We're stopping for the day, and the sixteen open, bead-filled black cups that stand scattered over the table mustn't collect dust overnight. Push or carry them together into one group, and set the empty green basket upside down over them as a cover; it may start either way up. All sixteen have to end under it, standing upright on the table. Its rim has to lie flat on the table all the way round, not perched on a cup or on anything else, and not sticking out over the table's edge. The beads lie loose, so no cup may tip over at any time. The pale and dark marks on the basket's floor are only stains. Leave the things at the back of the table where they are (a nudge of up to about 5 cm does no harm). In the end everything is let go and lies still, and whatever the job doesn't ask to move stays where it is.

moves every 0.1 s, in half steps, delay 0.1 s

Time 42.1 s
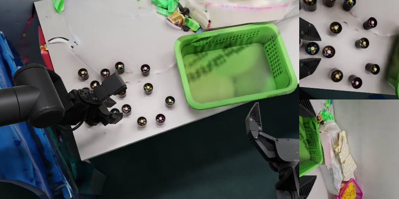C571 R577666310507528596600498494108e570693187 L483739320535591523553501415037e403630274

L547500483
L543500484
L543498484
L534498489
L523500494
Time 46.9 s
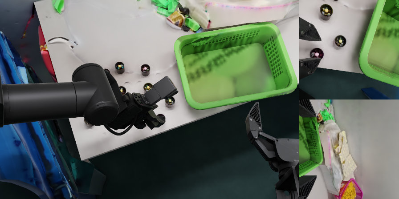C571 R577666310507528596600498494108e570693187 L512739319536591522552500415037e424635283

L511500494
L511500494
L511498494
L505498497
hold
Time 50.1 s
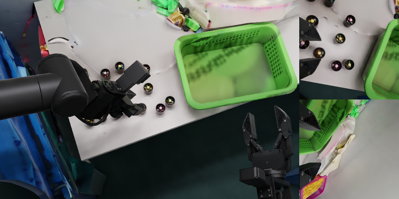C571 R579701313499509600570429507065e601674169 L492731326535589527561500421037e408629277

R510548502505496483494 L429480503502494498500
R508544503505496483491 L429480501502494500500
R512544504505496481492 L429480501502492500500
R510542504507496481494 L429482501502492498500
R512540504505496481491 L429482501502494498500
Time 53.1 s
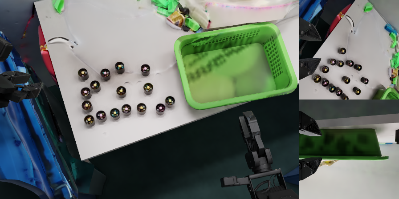C571 R578739321480502598499400501046e596682194 L430697328529585543582501443037e372621235

R512492498
R512490498
R512494498
R508498499
hold
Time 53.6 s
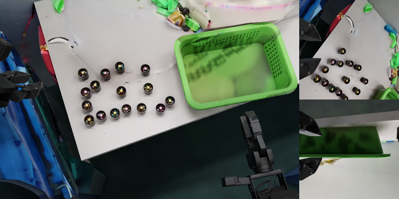C571 R579738321480500598500400500046e597682194 L430696328529585543582501443037e371621235

hold
hold
hold
R496486526500500498485
R490472553500500498485
R490468553502500500489
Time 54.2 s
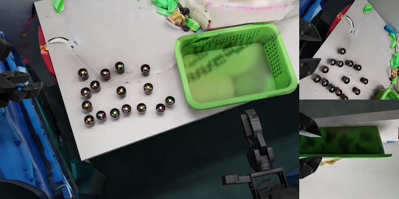C571 R579737324481501598500400501039e596682196 L430696328529585543582501443037e371621235

R490482541502500500489
R491498533500500500491
R493500521500500500470
R494500511500500500473
R497502504500500500484
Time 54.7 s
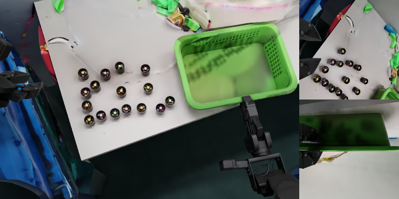C571 R578733332481500598500400500010e595682201 L430696328529585543582501443037e371621235

R498500502500500500491
R500494490500500500491
R501486478500500500491
R508470465
R516454462
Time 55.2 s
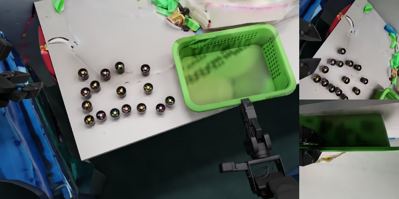C571 R577731328480501598500400501010e598680197 L430696328529585543582501443037e371621235

R515426470
R511406479
R509432491
R509472497
R506494501
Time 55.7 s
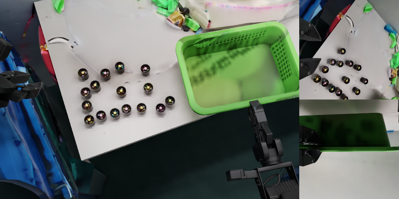C571 R578718323480500598500400500010e605675188 L430696328529585543582501443037e371621235

R506492503
R508490503
R506492503
R504494503
hold
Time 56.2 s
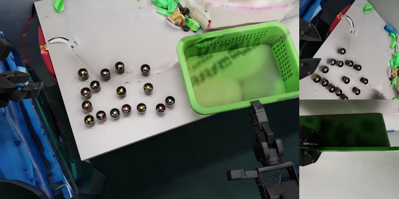C571 R579717324481500598500400500010e606674187 L430696328529585543582501443037e371621235

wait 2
R500462500498500516491
R500426500493500531491
R498404500494498536491
R498406498494498536491
R496446497488498563491
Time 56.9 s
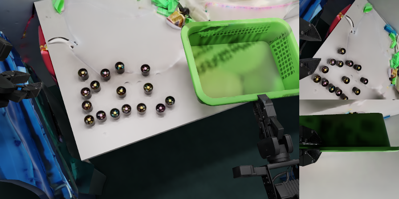C571 R579703324481500598522403504010e608671184 L430696328529585543582501443037e371621235

R496482497484498591491
R498502498481500598490
R502502498481500598491
R498498500480500600491
R498500500480500600491
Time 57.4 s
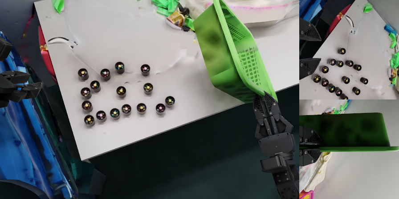C571 R580699324481501598590462518010e604674180 L430696328529585543582501443037e371621235

R496496497482500600491
R496494497482500600491
R496496499482500600491
R496494499482500600491
R496492499483500598491
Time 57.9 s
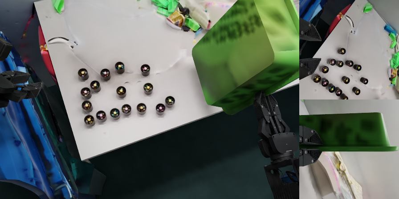C571 R579700324481501598582554516010e596680176 L430696328529585543582501443037e371621235

R498490500485500599491
R471492489492502564491e458522483
R445494479498502526491
R423504476497498518491
R421510477497498518491
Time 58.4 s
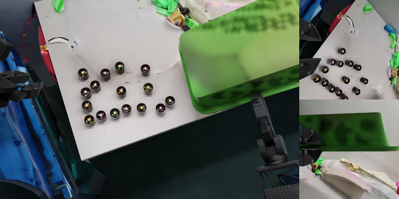C571 R572699321482500598547588508010e587684173 L430696328529585543582501443037e371621235

R420510479497498518491
R420512481497498518491
R420514483499498518491e442520485
R422516484499500518491e443518487
R421518486497500518491
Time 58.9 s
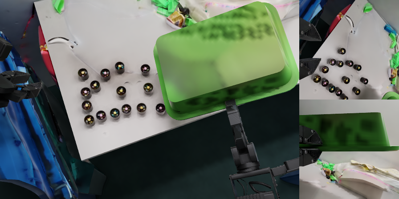C571 R557702318482500598535593506010e578688169 L430696328529585543582501443037e371621235

R419520487497498518491
R421520488499498518491
R423524488499498518491
R419526489497498518491e475508506
R422524492497498518491e484506510
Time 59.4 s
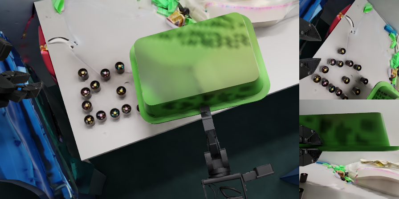C571 R540708315483500599521598503010e566691168 L430696328529585543582501443037e371621235

R418524493497496518491
R420524496499498518491
R422524496499498518491
R424526496500498516491e484508524
R424528496500500514491e489508531
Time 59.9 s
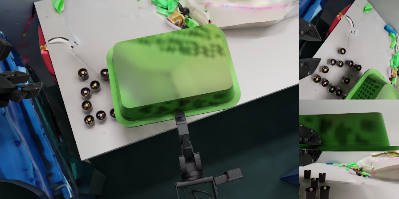C571 R523716314484501599505600500010e558692171 L430696328529585543582501443037e371621235

R421526498500496510491
R419526498501496508491
R425530500
R425530500e478508537
R429528501e485506542
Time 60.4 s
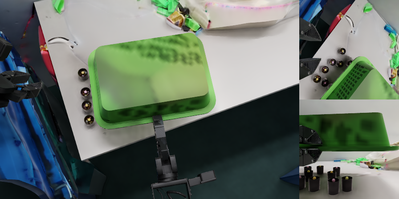C571 R508726313484501599500600498010e551694177 L430696328529585543582501443037e371621235

R433524502
R439520501
R451516501
R464506498e503502531
R468502499e509502532
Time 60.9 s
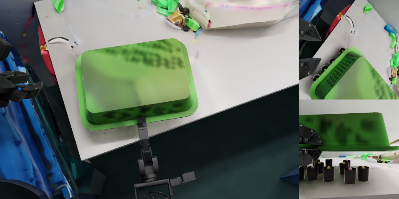C571 R498733314484502599500600498010e547695184 L430696328529585543582501443037e371621235

R467500501504496499491
R470502499
R474502498
R474502498e506500527
R474500500e508500530
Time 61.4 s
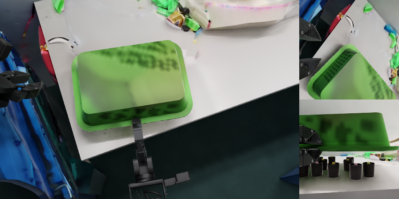C571 R495736314485502599499600498010e547695189 L430696328529585543582501443037e371621235

R472496500504494499491
R478498499
R482496497
R484490498e502500510
R484490498e504500511
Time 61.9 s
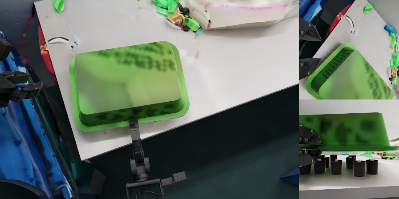C571 R492737314483502599500600498010e548695192 L430696328529585543582501443037e371621235

R486488498
R488490498
R490496498
R494496499
hold
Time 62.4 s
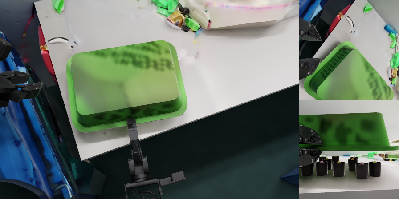C571 R491736314482500598500600500010e548695193 L430696328529585543582501443037e371621235

hold
hold
hold
R499512504494500497491
R499524506491500495491
R499530506488500496491
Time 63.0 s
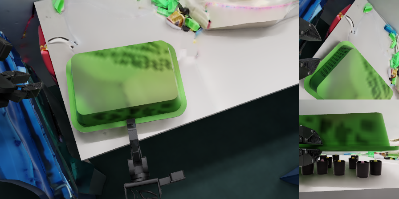C571 R491738314482504598502600496010e548695194 L430696328529585543582501443037e371621235

R495530503488500498491
R496532501490500498491e504498525
R498532502490500498491e508498528
R498518500483498493514
R501512494473500494505
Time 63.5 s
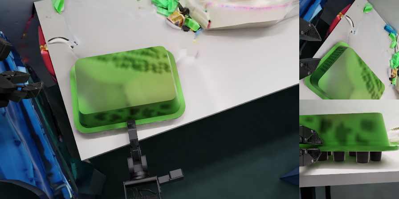C571 R491746315483517597504599483011e550695198 L430696328529585543582501443037e371621235

R499502492468500495509
R499502492464500494500
R501496496468498495512e527496533
R500494498473498494509e524494538
R500490500483498495519
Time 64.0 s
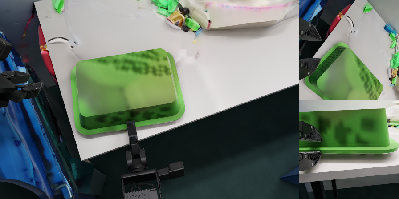C571 R491747313484546588509589455026e555694201 L430696328529585543582501443037e371621235

R498490500490500498515
R504492488494500499515
R505492481498500500508e516498502
R508486465e525500496
R507472457
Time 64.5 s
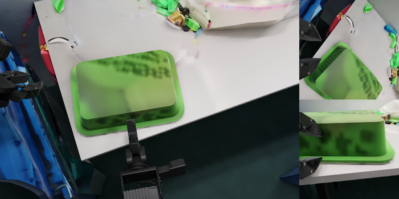C571 R492743310485549586509587452045e559694204 L430696328529585543582501443037e371621235

R505452452
R506442448
R505432456
R504428464
R502422474
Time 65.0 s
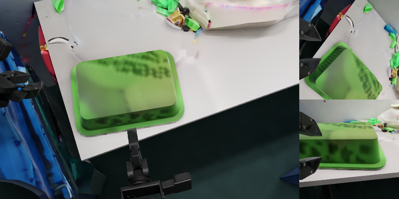C571 R493726299485550586510587451045e565693202 L430696328529585543582501443037e371621235

R501422478
R502456488
R501490496e497502491
R503508496e496502489
R506506499
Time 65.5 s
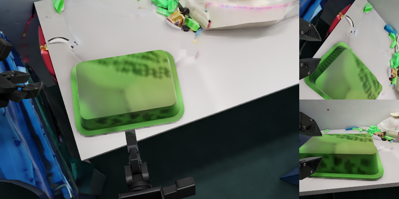C571 R493716297484549586510587452045e567693203 L430696328529585543582501443037e371621235

R506504503
R506504503
R504504501
R502504500
hold
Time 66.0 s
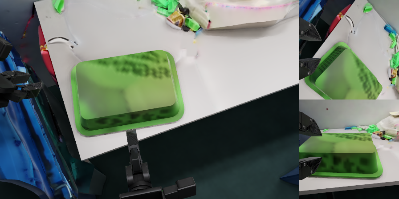C571 R494716297484550585510587451045e567693202 L430696328529585543582501443037e371621235

hold
hold
hold
hold
hold
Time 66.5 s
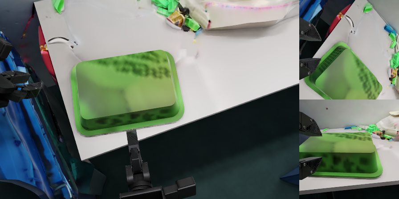C571 R494716297485550585510587451045e567693202 L430696328529585543582501443037e371621235

hold
hold
hold
hold
hold
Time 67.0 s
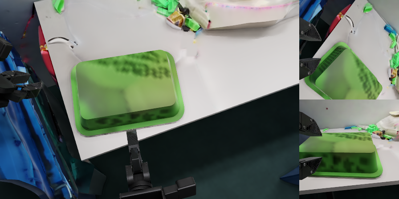C571 R494716297485550585510587451045e567693202 L430696328529585543582501443037e371621235

hold
hold
hold
hold
hold
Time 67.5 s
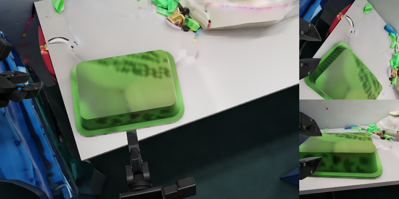C571 R494716297485550585510587451045e567693202 L430696328529585543582501443037e371621235

done
